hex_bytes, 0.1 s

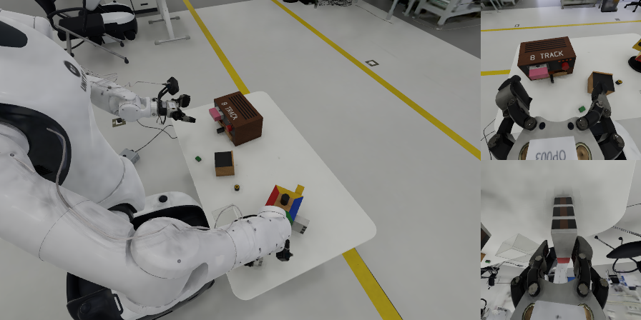R 13 814 237, -25 97 2, -13 -1 -99, 47. L -200 645 782, 91 29 28, 29 0 -96, 120. Camera 865, 0 78 62, 100 0 0

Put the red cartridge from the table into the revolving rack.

7D07FA7F280D94E7F09A7800800800800800800000
